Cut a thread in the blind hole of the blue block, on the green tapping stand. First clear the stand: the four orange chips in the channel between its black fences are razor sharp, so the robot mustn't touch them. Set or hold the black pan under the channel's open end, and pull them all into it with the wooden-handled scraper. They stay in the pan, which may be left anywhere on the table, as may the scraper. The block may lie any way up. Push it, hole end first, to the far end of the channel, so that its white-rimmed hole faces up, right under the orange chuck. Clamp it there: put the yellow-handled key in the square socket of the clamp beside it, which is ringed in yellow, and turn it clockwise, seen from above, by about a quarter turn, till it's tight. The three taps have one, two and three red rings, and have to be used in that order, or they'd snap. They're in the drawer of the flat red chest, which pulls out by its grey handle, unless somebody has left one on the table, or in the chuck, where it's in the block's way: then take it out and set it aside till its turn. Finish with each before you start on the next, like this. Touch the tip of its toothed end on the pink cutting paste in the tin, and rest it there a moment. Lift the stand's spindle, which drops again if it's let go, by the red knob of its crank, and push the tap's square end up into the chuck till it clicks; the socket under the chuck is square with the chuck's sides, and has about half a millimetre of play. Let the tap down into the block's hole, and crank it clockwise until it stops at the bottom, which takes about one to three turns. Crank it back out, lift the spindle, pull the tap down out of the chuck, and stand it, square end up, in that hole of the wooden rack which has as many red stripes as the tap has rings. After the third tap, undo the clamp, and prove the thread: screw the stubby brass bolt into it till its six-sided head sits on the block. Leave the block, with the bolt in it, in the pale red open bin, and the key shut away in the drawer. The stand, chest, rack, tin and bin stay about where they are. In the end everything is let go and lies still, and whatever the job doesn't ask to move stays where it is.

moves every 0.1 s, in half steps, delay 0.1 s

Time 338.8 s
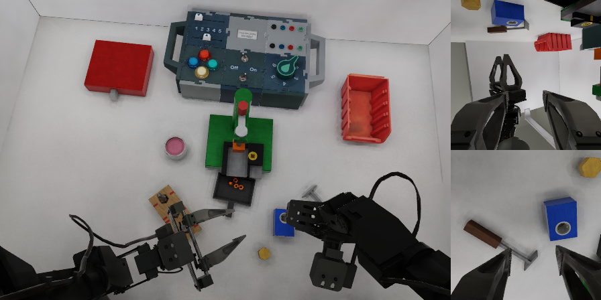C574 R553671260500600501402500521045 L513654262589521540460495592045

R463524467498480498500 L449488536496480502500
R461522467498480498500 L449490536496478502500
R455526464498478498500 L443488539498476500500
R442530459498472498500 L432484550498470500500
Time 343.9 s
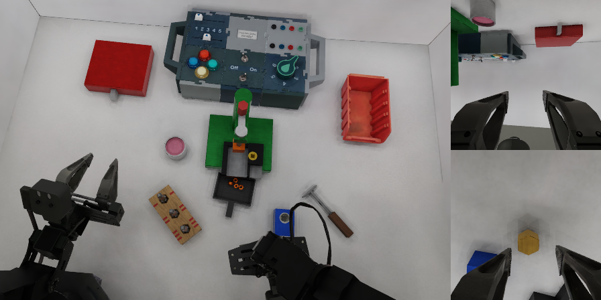C574 R528687246499600500402499483045 L450650291524531592403500525045

R509522493
R512520495
R511518493
R511512493
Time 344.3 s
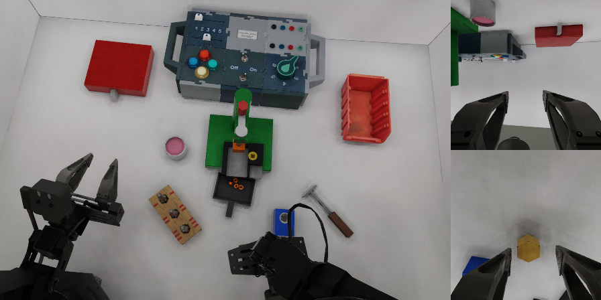C574 R528690246499600500402499483045 L450650291524531592403500525045

R511508491
R511504493
R511504493
R511504493
R511504493
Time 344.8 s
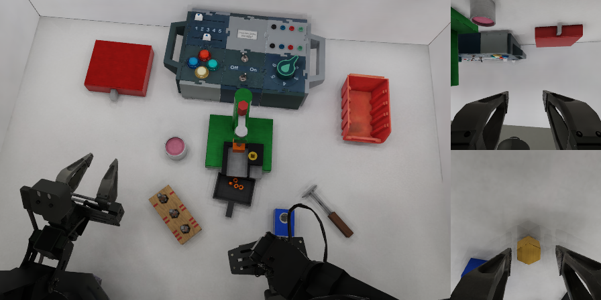C574 R528690246499600500402499483045 L450650291524531592403500525045

R508502495
R504502498
hold
hold
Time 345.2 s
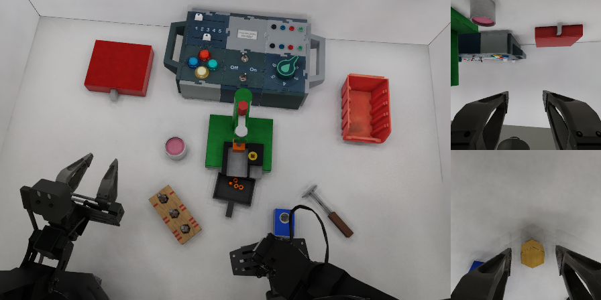C574 R529691246500600500401500483045 L450650291524531592403500525045

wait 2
R500500500500502500460
R500500500500502500460
R500500500500500500469
R500500500500500500477
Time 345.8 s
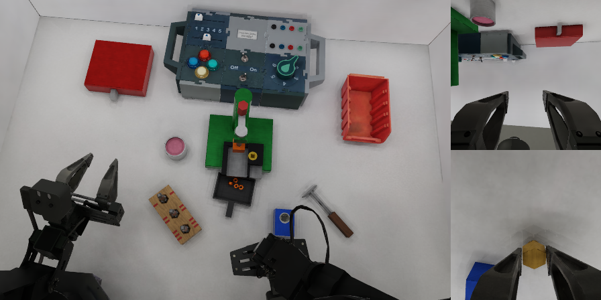C574 R530691246500600500401500484024 L450650291524531592403500525045

R500500500500500500477
R500500500500500500477
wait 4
R502472504
R503444508
R510438521502500504490
R515448533505498508490
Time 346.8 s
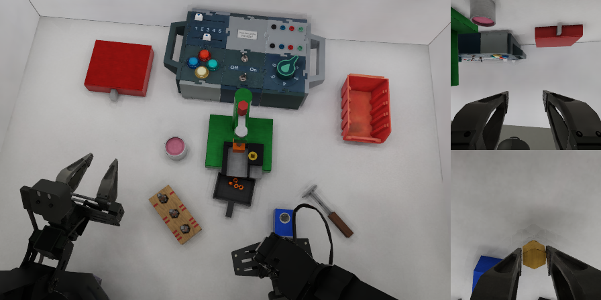C574 R531686246501600499401501483024 L450650291524531592403500525045

R524460550507500507490
R533464560506502505490
R531470558506502503490
R525478554
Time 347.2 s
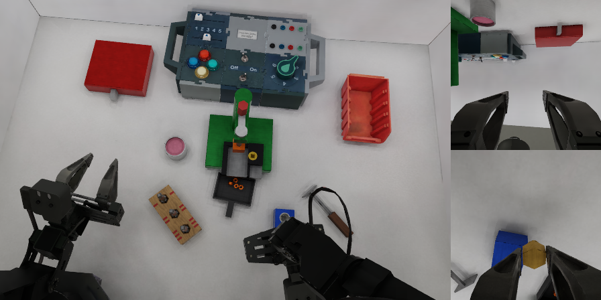C574 R536680253498600502401499483024 L450650291524531592403500525045

R516484551502500502490
R514488545
R509492539
R507496532
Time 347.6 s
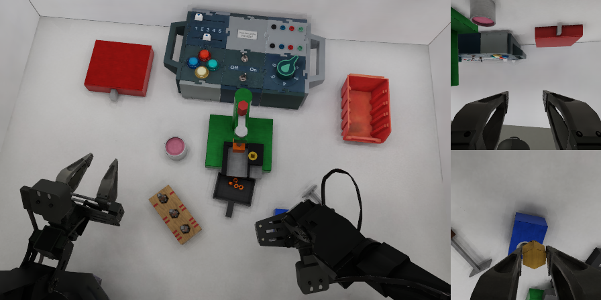C574 R541678260499600502401499483024 L450650291524531592403500525045

R502494526
R497500518500500500490
R495506514498500498490
R495510514
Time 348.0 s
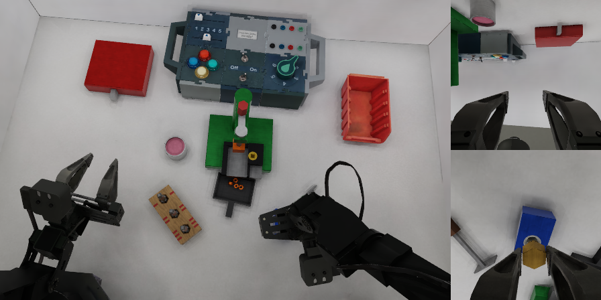C574 R543679262499600501401499484024 L450650291524531592403500525045

R495510516498500500490
R495508516
R495502514
R493496513
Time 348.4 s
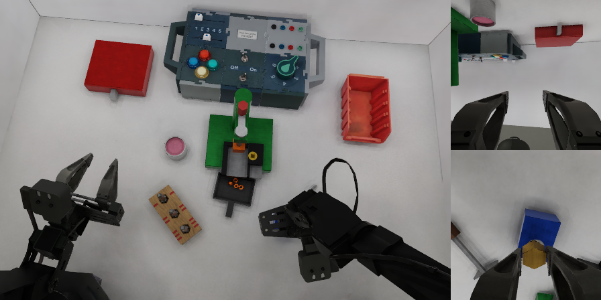C574 R544681263501600498401500484024 L450650291524531592403500525045

R491494513
R491494513
R491494511
R493496511
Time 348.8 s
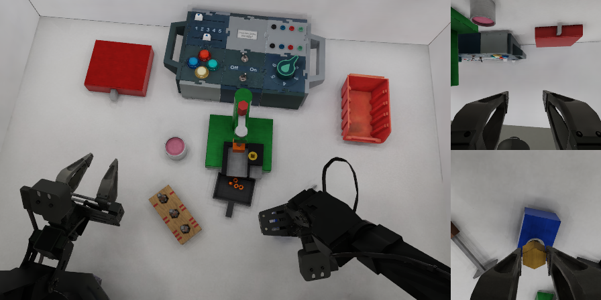C574 R543681263500600499401500484024 L450650291524531592403500525045

R496498504
R498498502
hold
hold
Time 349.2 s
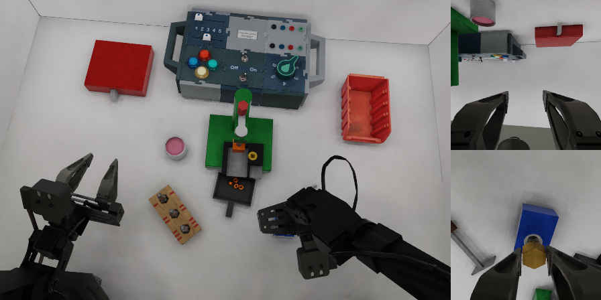C574 R543681264500600500401500484024 L450650291524531592403500525045

R498506502
R498512500
R498512500
R500514500
R500514500
R500518498
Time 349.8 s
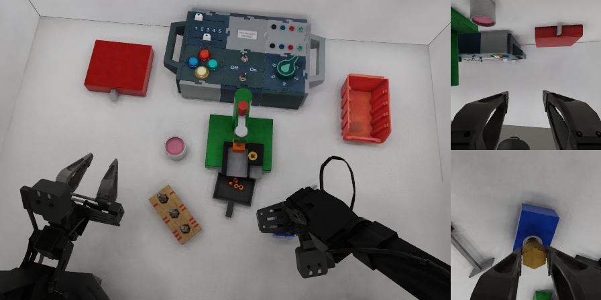C574 R542683265500600500401499484024 L450650291524531592403500525045

R500518498
R500512498
R502506498
R504506496
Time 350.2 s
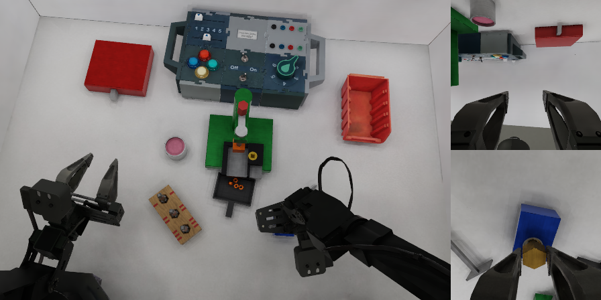C574 R542685265499600500401499484024 L450650291524531592403500525045

R502506496
R502508494
R500506496
R502506496
R502506496 L500504498
R502506496
R502504498
R503504494
R502504496498548498490
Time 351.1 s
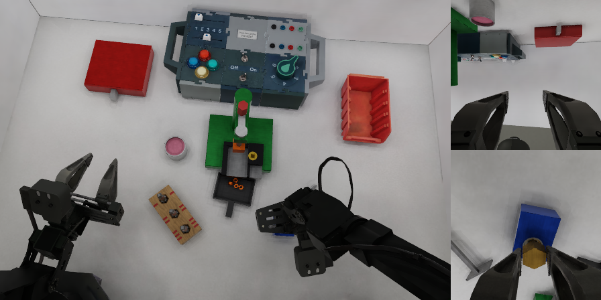C574 R542685265499600500401499484024 L450650291524531592403500525045

R502504496500594496490
R502504496500622496490
R502506496500626498490
R500504496500624498490
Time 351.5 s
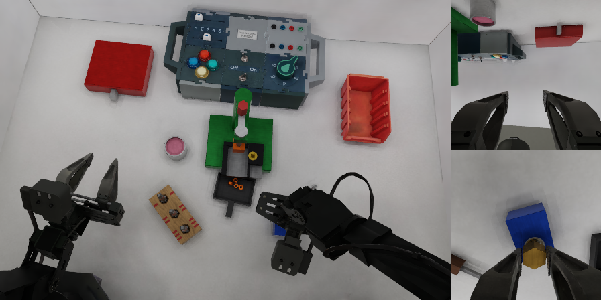C574 R542685265500600500409500542024 L450650291524531592403500525045

R500504496500626498490
R500504496498626498490
R500504496500626498490
R500504498500626498490
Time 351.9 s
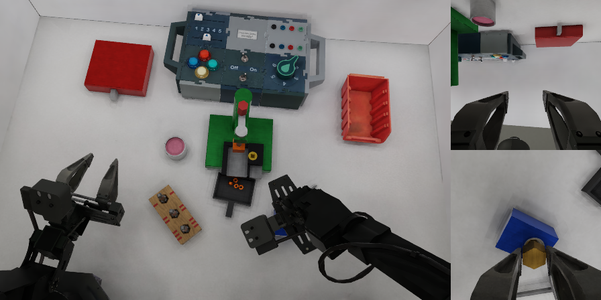C574 R542685265500600500468500595024 L450650291524531592403501525045

R502506496498626498490
R502506496500628498490
R500504496500628498490
R502506496500628498490
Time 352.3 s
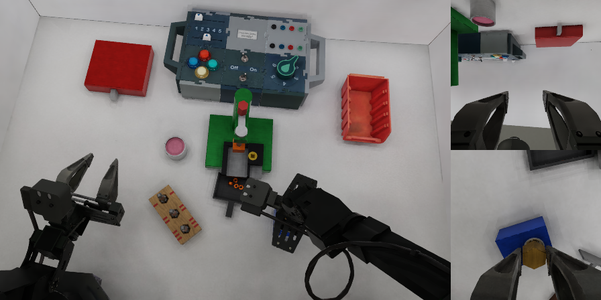C574 R541685265500600500548500588024 L450650291524531592403500525045

R504506496500628498490
R504506496500626498490
R502506496500626500490
R503506494500626498490
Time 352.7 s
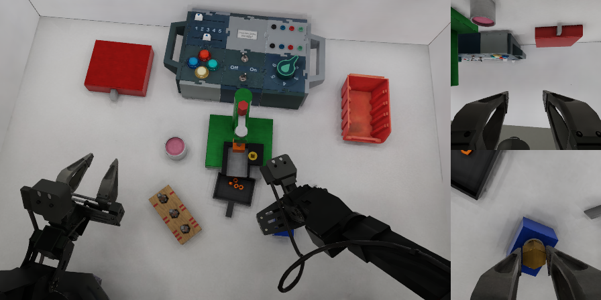C574 R541685266500600500597500524024 L450650291524531592403500525045

R503506492498628498490
R505506490498626498490
R505506492500628498490
R505506492500628498490
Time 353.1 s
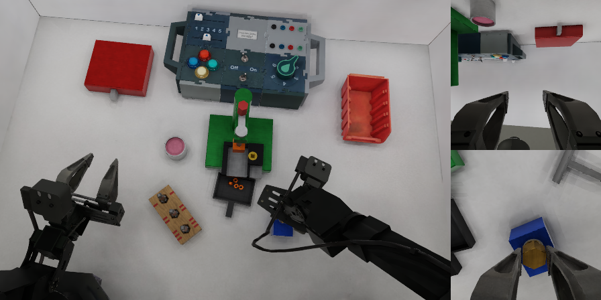C574 R542685266500600500577500436024 L450650291524531592403500525045

R505506492500626498490
R505506492500626498490
R503506492500626498490
R505506488498624498490
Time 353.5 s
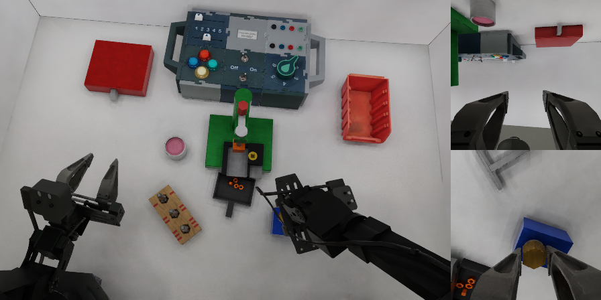C574 R542686267499600501504501400024 L450650291524531592403500525045

R505506490498624498490
R505508488498626496490
R505506488498626496490
R503506490498576498490
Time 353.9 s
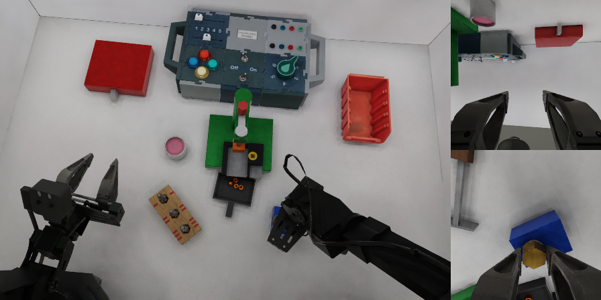C574 R542686266499600501437500422024 L450650291524531592403500525045

R503506488498530498490
R503506488498506498490
R503506490
R503506488
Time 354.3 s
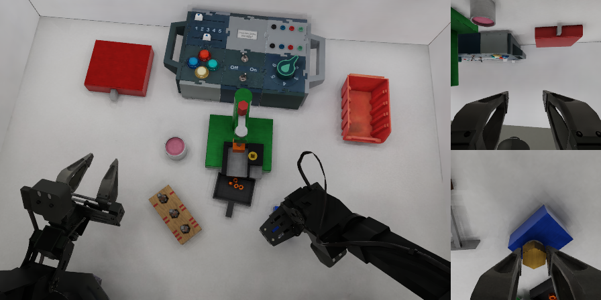C574 R542686266499600501421500439024 L450650291524531592403500525045

R503506488
R503506488
R501504490
R501504490498500498519
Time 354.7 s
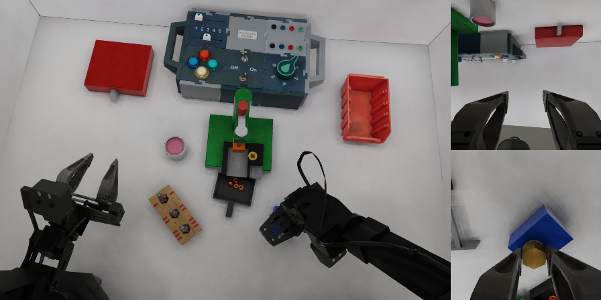C574 R542686266499600501421500439024 L450650291524531592403500525045

R501504490498498498519
R502502494498500500516
R503502494
hold
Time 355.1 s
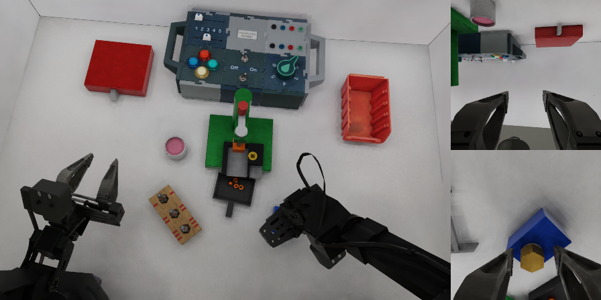C574 R542686265500600500420500439041 L450650291524531592403500525045

hold
hold
hold
hold
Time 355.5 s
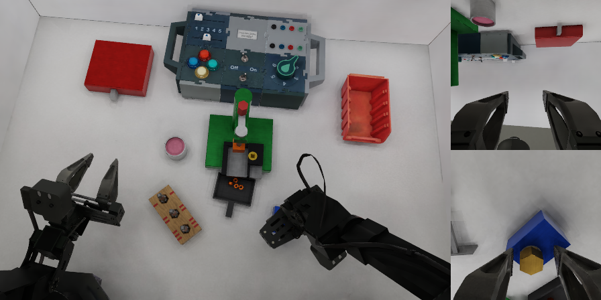C574 R542687265500600500421500439041 L450650291524531592403500525045

R500500502500452500500
R500498502500406500500
R500498502500380502500
R502500500500376502500
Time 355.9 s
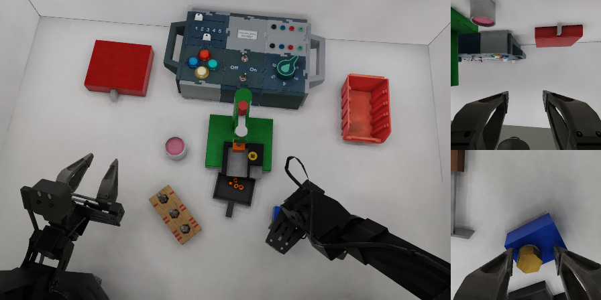C574 R542687265500600500449500414041 L450650291524531592403500525045

R500498500500376502500
R502498502500378502500
R502498502500378502500
R502498504500378502500
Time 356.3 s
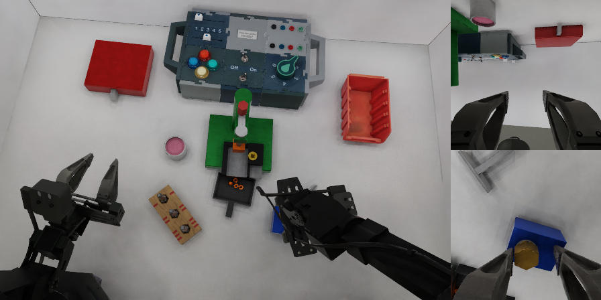C574 R542687265500600499528500404041 L450650291524531592403500525045

R502498504500376502500
R502498504502376502500
R500498506502376502500
R500498506502376502500
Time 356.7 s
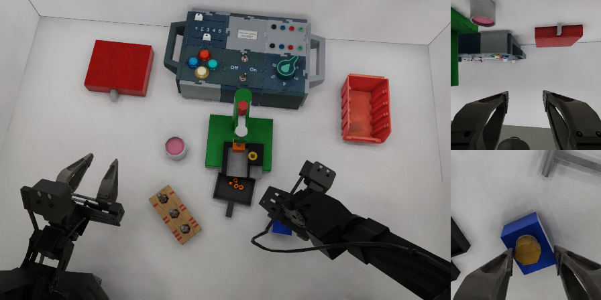C574 R542687265500600499589500455041 L450650291524531592403500525045

R498496506500376502500
R498496506500378502500
R498496506500376502500
R495496512502376504500
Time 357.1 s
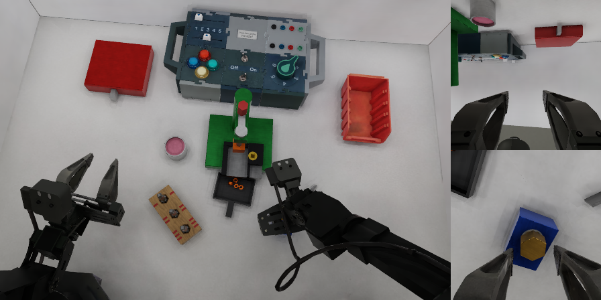C574 R542687264501600498594500534041 L450650291524531592403500525045

R495498512502376504500
R493496513502376504500
R491496513502376504500
R493496513502376504500
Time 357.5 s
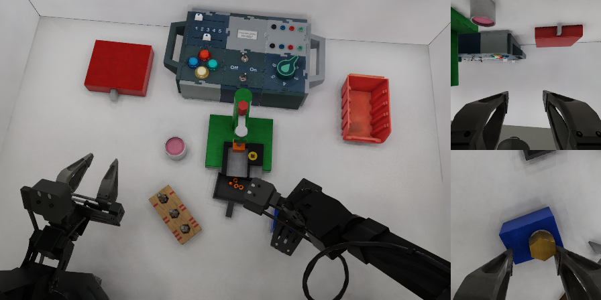C574 R543687263501600498530501595041 L450650291524531592403500525045

R491496513502376506500
R491496509500376504500
R489496511502376504500
R489494511502376504500
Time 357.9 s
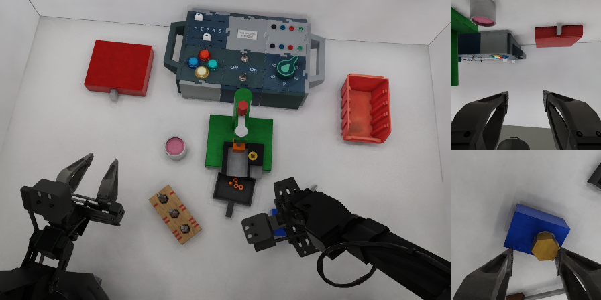C574 R543687263501600498461502592041 L450650291524531592403500525045

R491496509502374504500
R489494507500374504500
R490494505500374504500
R491494507500374504500
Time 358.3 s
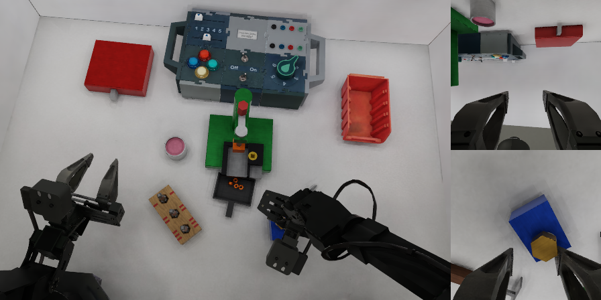C574 R543687264501600499406501534041 L450650291524531592403500525045

R490494505500376504500
R492496505500376504500
R494494502502422502500
R494494504502468502500
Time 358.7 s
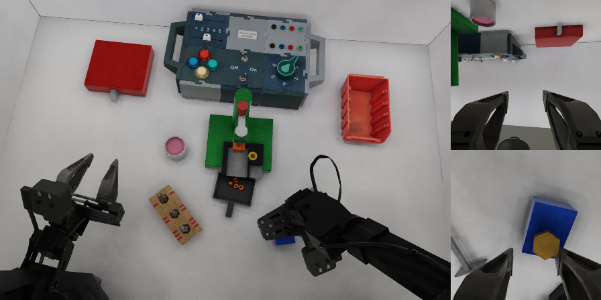C574 R543687264500600499409500459041 L450650291524531592403500525045

R494494504502492502500
R496496502
R496496502
R496494504
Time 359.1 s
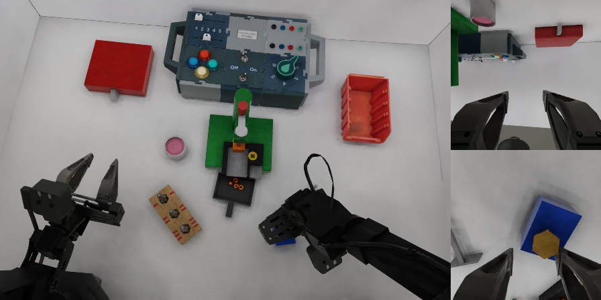C574 R543687264500600499413500451041 L450650291524531592403500525045

R498496502
R496498502
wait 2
R500500496
R498498494
R499500492
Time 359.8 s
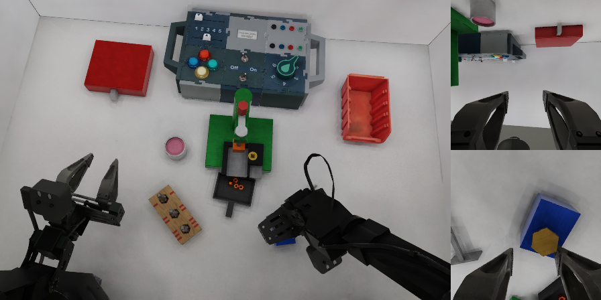C574 R542686265500600500413500451041 L450650291524531592403500525045

R500500494
R502502496
R502502496
R502502496
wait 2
R502500498500502498460
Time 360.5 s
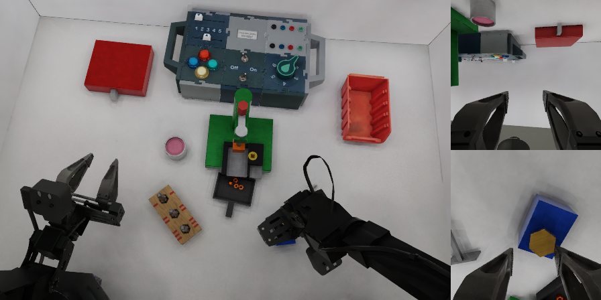C574 R542686264500600500413500451041 L450650291524531592403500525045

R500500500500502500460
R500500500500500500472
R502500502500500500492
hold
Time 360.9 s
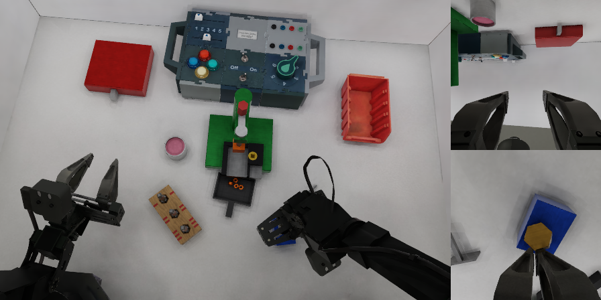C574 R542686264500600500412500452000 L450650291524531592403500525045

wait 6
R500502500
hold
R500504498500548498500
R500504500500594498500
R500504498500620498500
R500506498500624498500
